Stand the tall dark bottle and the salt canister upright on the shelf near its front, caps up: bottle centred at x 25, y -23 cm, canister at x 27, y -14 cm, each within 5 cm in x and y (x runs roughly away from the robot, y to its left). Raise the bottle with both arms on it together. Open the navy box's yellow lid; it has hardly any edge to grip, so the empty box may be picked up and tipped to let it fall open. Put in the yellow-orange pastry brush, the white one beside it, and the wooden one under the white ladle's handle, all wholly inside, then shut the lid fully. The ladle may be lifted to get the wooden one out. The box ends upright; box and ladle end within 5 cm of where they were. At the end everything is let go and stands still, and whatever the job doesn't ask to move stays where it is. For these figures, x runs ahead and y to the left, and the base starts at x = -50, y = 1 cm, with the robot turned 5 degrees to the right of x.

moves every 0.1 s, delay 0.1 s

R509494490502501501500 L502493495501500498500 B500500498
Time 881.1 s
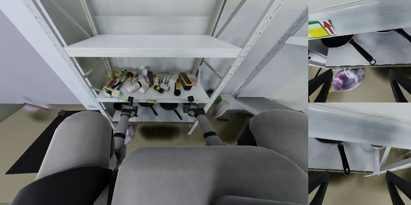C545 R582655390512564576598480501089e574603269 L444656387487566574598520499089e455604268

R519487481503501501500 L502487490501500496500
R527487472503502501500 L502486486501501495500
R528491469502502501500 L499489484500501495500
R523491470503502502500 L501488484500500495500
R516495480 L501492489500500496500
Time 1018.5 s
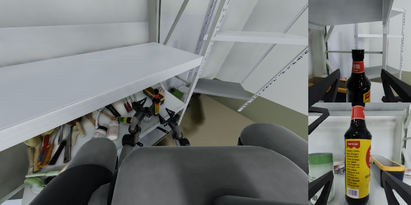C545 R515625347440464571577499564077e569609240 L496594345556466576581501441065e465609219

hold
hold
hold
hold
hold
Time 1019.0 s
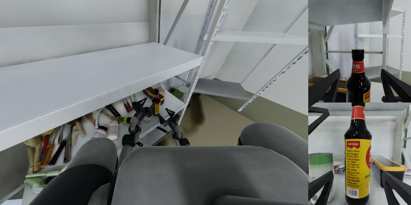C545 R515625347440464571577499564077e569609240 L496594345556466576581501441065e464609219

hold
hold
hold
hold
hold
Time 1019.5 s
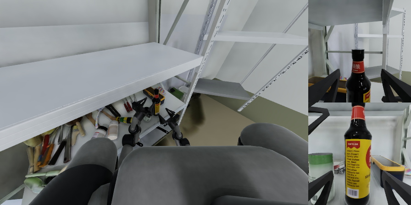C545 R515625347440464571577499564077e569609240 L496594345556466576581501441065e464609219

done
